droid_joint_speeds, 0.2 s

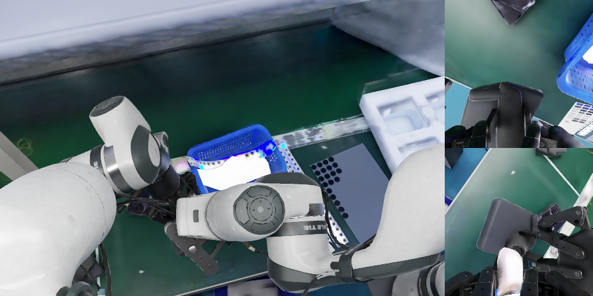R joints -2 -2 61 -141 -24 159 -43, 292 114 214, 31 21 -93, 78 50 37, 29. L joints -56 0 35 -142 -26 122 -36, 329 142 160, -39 -24 -89, 53 -85 0, 38. Camera 37 141 1045, 44 -13 -89, -29 -96 0

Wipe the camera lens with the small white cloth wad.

[0.02, 0.15, 0.07, 0.12, -0.31, -0.11, 0.33, 1.00, 0.01, 0.00, 0.00, 0.00, 0.01, 0.00, 0.00, 1.00]
